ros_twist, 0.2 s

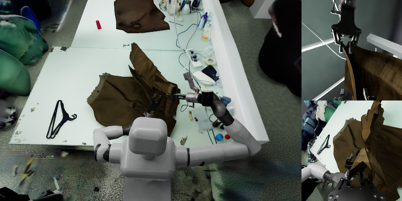R 382 -116 418, 38 73 -57, 52 -67 -52, 21. L 424 -42 327, 68 -33 65, 28 -71 -65, 50. Camera -149 -1 1288, 49 1 -87, 5 -100 2

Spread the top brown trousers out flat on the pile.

right_twist: {linear: {x: 0.000, y: 0.000, z: 0.000}, angular: {x: 0.00, y: 0.00, z: 0.00}}
right_gripper: {position: 0.000}
left_twist: {linear: {x: 0.050, y: -0.028, z: 0.036}, angular: {x: 0.00, y: 0.00, z: 0.00}}
left_gripper: {position: 0.050}
